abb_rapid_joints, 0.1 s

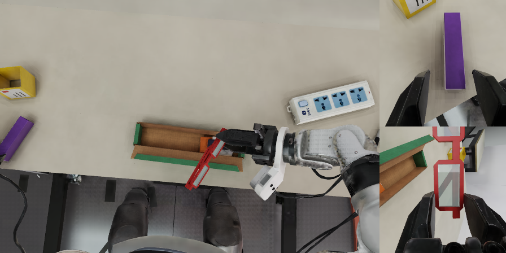R joints -113 -72 127 5 -11 -61 -24, 249 -57 177, 5 91 -41, 17 40 90, 27. L joints 29 71 28 34 -40 4 -68, 176 408 55, 64 -29 -71, -40 -92 2, 42. Camera 132 -12 852, 19 3 -98, 14 -99 0
T_ROB_R: MoveAbsJ [-113.1,-72.0,127.4,5.1,-10.6,-61.2,-24.1], vmax, fine, tool0;
T_ROB_R: g_MoveTo 26.6;
T_ROB_L: MoveAbsJ [28.8,71.1,27.7,33.8,-39.8,4.0,-68.4], vmax, fine, tool0;
T_ROB_L: g_MoveTo 42.1;

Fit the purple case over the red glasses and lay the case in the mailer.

T_ROB_R: g_MoveTo 14.8;
T_ROB_L: MoveAbsJ [28.9,71.2,27.7,33.6,-39.8,4.0,-68.3], vmax, fine, tool0;
T_ROB_L: g_MoveTo 43.2;
